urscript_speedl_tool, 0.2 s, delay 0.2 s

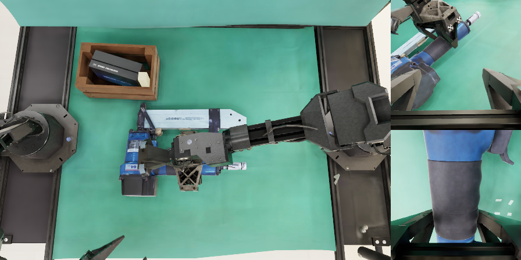R -2 737 44, 9 99 -11, 0 11 99, 50. L -140 632 -156, 67 18 72, 67 25 -69, 68. Camera 781, 1 98 20, 100 -1 0

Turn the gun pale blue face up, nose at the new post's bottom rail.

speedl(in_tool([-0.015, -0.001, 0.015, 0.01, -0.01, 0.01]), a=5) # right
rq_move(226) # right
speedl(in_tool([0.000, 0.000, 0.000, 0.00, 0.00, 0.00]), a=5) # left
rq_move(1) # left
